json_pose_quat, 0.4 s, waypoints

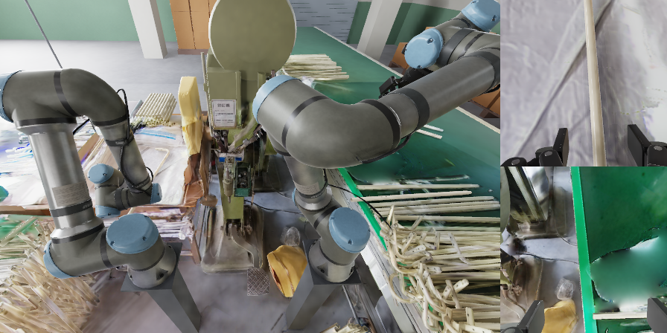R 376 -537 506, 50 -2 -86, -1 -100 2, 88. L 397 493 24, 53 -8 -85, -14 -99 0, 56. Camera -334 2 830, 74 -4 -67, -3 -100 2
{"right": {"position": [0.376, -0.537, 0.506], "rotation": [0.010, 0.965, -0.003, 0.261], "gripper": 0.088}, "left": {"position": [0.397, 0.493, 0.024], "rotation": [0.021, 0.959, -0.067, 0.276], "gripper": 0.056}}

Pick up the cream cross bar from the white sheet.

{"left": {"gripper": 0.015}}
